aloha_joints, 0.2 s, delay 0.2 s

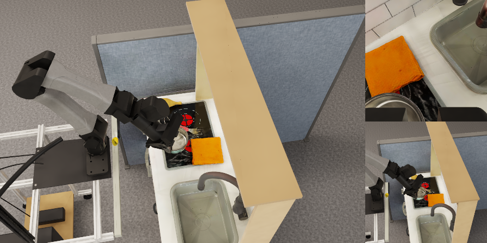R joints -15 59 27 -18 6 17, 239 -70 127, 59 -27 -76, -53 -84 -12, 5. Camera 189 -686 1124, 9 58 -81, 99 -17 -1
[-0.269, 1.030, 0.469, -0.307, 0.102, 0.305, 0.06]

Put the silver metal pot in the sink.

[-0.917, 1.349, 0.655, -0.304, -0.482, -0.430, 0.00]
